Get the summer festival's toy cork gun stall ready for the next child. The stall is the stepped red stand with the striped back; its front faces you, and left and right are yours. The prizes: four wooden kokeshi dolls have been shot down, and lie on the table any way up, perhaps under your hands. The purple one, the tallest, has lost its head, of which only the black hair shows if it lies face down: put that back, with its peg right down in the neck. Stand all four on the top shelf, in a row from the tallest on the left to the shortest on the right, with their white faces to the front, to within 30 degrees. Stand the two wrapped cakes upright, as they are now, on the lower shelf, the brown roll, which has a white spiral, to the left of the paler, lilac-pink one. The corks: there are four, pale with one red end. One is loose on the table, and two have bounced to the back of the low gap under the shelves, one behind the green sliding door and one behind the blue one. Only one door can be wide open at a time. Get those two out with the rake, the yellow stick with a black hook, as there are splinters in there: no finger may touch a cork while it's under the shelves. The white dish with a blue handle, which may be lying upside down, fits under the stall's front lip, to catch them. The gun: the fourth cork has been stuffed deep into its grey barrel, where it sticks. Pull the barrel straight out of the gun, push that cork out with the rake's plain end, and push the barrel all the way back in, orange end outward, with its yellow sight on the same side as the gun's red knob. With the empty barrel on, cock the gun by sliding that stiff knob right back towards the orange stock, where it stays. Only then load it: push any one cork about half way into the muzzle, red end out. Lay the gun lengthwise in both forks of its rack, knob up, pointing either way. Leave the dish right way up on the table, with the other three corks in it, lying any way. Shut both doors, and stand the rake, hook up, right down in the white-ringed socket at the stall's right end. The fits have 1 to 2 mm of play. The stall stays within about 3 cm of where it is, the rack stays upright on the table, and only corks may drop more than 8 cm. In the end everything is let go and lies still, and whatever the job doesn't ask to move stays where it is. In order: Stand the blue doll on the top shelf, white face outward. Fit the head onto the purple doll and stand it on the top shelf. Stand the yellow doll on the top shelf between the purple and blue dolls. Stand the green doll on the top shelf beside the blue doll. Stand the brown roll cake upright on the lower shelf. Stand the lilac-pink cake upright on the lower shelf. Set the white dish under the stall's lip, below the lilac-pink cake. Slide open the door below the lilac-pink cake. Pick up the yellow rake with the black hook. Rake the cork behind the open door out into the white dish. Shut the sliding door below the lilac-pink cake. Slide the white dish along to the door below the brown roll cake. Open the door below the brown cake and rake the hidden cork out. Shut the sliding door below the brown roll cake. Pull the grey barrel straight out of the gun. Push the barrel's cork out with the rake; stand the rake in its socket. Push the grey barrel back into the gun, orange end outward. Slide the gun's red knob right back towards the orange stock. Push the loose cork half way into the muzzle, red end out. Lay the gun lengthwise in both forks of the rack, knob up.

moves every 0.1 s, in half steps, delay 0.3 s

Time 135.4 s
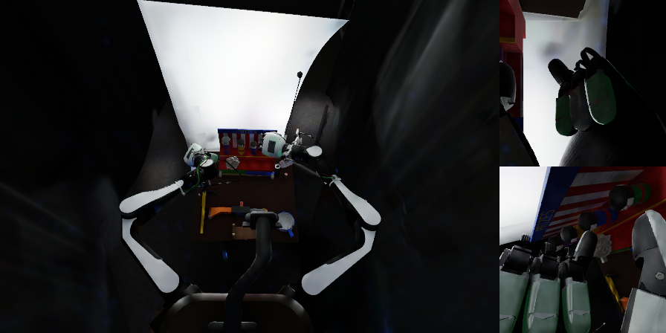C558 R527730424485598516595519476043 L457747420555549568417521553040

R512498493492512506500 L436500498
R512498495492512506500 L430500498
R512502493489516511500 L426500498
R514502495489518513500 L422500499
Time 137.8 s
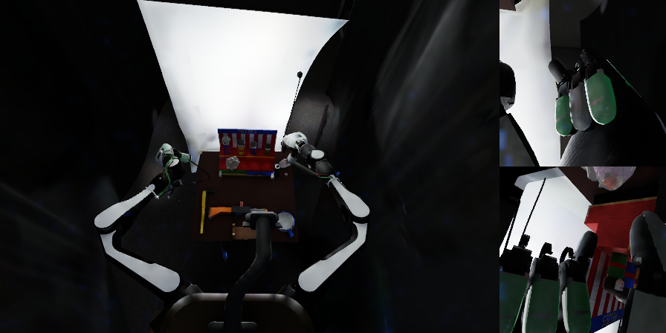C558 R545756428429570491520508402040 L428747420555549568417521552040

R498514508
R498514506496502502500
R498514506496504504500
R500516508496506504500
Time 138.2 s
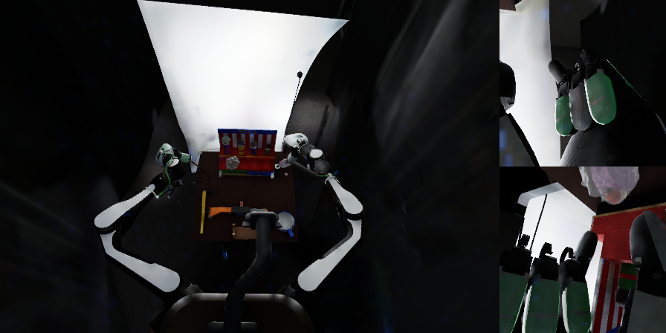C558 R546760431426567492513504401040 L428747420555549568417521552040

R498512506496504502500
R498508502
R496504500
R496502500
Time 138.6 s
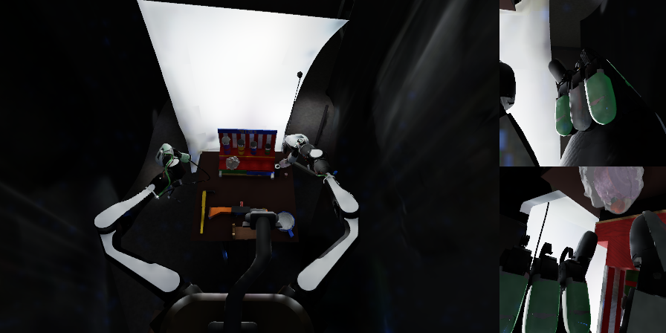C558 R547762432424564493510501401040 L428747420555549568417521552040

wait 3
R498506500
R498512498
R498524498500502502500
R498532496
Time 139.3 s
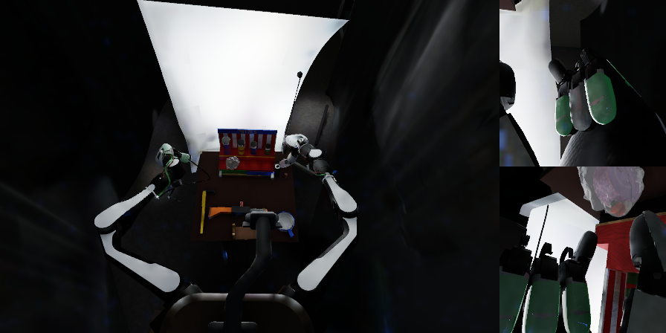C558 R547763432424565493510501401040 L428747420555549568417521552040

R496528496498504504500
R496524496
R496520498
R498518498498504502500
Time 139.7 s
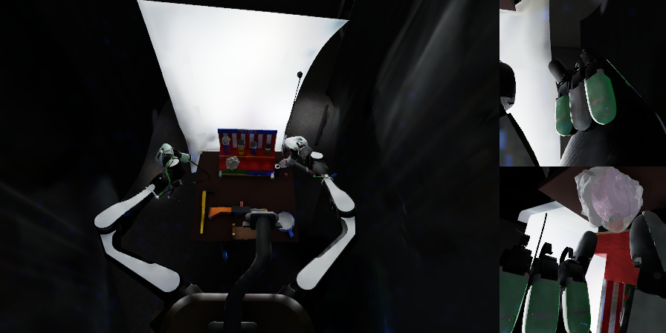C558 R547768432424565493510502401040 L428747420555549568417521552040

R498518498
R498516498
R498518498
R498514498
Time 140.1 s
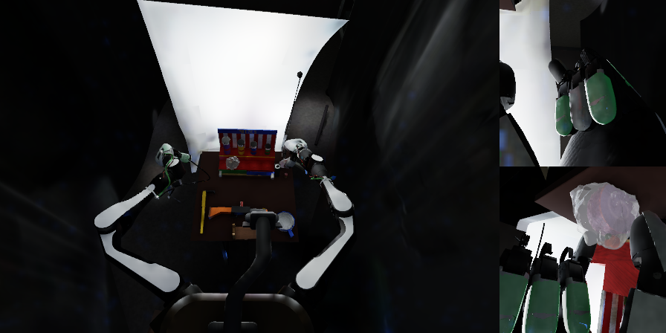C558 R547771431424565494509501400040 L428747420555549568417521552040

R496508498498500500461
R496502498500500500461
R500502500502500498477
R500500500498502502483
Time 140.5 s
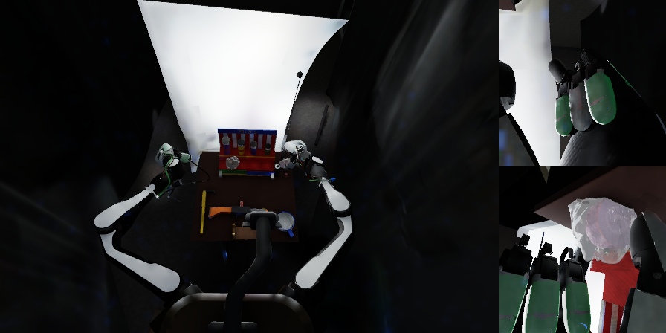C558 R547774431423564495507501400032 L428747420555549568417521552040

R498500498498500502483
R502500500502498498483
hold
hold
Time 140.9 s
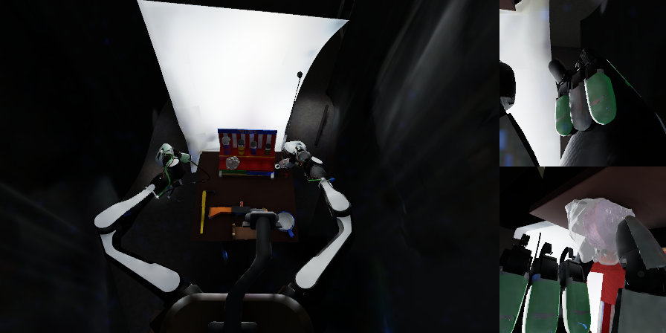C558 R546774431423563494507500400019 L428747420555549568417521552040

hold
hold
R500472500
R502444500498502500490
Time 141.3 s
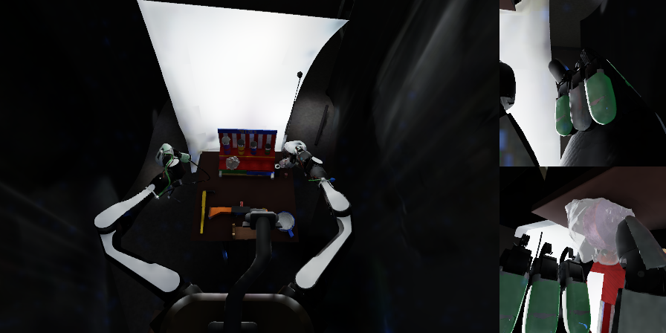C558 R546774431424564495508501400019 L428747420555549568417521552040

R518414499506512502490
R542396499514522503490
R552394495515534511490
R554402491515538513490
R545416487515536509490
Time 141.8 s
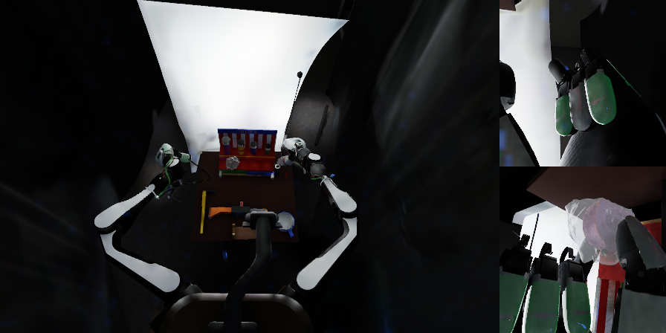C558 R544764430422562497504501400019 L428747420555549568417521552040

R533422486513536511490
R519432487509538515490
R507440486507538518490
R489454485503538516490
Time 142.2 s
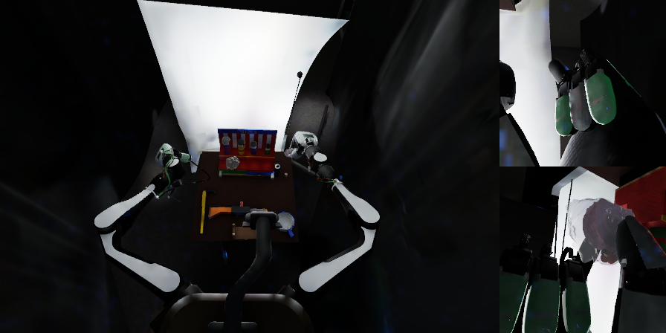C558 R551747429419554522480509403019 L428747420555549568417521552040

R475462485499538514490
R449482485495536510490
R427498484490534507490
R411516485488528501490
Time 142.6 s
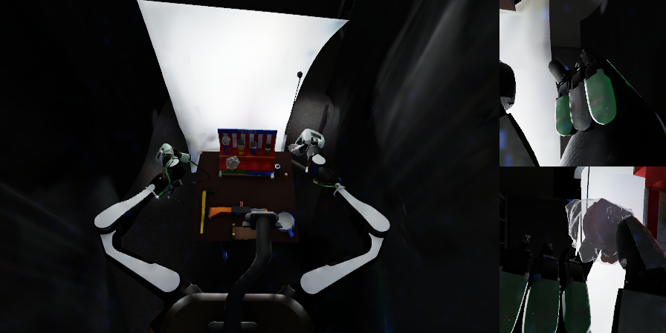C558 R553736427423545546453509412019 L428747420555549568417521552040

R405526490486522497490
R409530491486518497490
R413534493488516495490
R416538495487516491490
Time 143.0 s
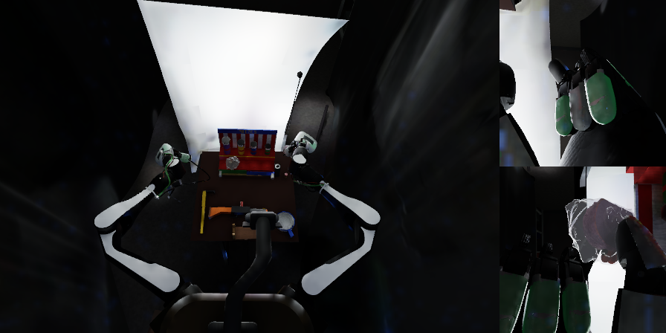C558 R543737424435546561432502426019 L428747420555549568417521552040

R422538495487516489490
R436526496492508494490
R444522495494508494490
R452524497496510494490
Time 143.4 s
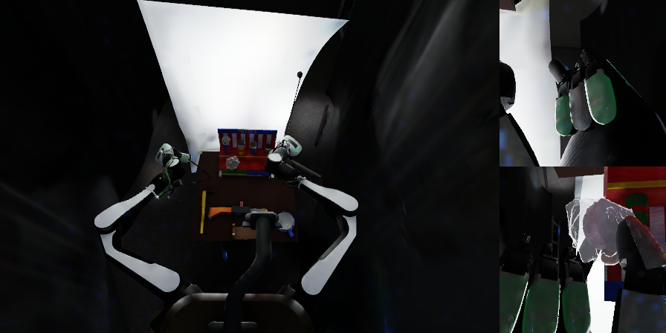C558 R530743423446554564423499436019 L428747420555549568417521552040

R462524498496512494490
R464520498496508494490
R468514498496506496490
R472512498498504496490
